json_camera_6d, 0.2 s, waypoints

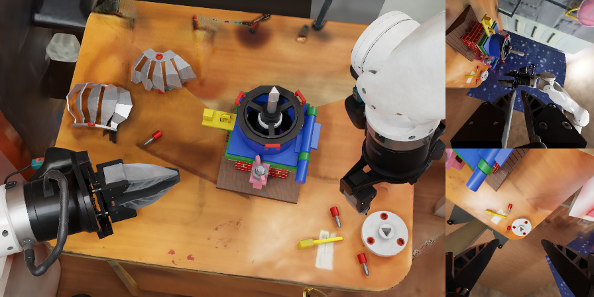R 220 62 824, 11 56 82, 83 -50 22, 81. L -65 38 737, 96 -25 14, -5 -63 -78, 11. Camera 924, 0 -39 -92
{"right": {"position": [0.220, 0.062, 0.824], "rotation": [-0.539, -0.662, 0.521, 0.834, -0.504, 0.224], "gripper": 0.081}, "left": {"position": [-0.065, 0.038, 0.737], "rotation": [-0.287, -0.735, 0.615, -0.052, -0.629, -0.776], "gripper": 0.011}}

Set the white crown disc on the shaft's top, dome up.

{"right": {"position": [0.229, 0.079, 0.851], "rotation": [-0.501, -0.676, 0.540, 0.858, -0.471, 0.207], "gripper": 0.082}, "left": {"position": [-0.065, 0.038, 0.737], "rotation": [-0.286, -0.735, 0.614, -0.054, -0.628, -0.776], "gripper": 0.011}}
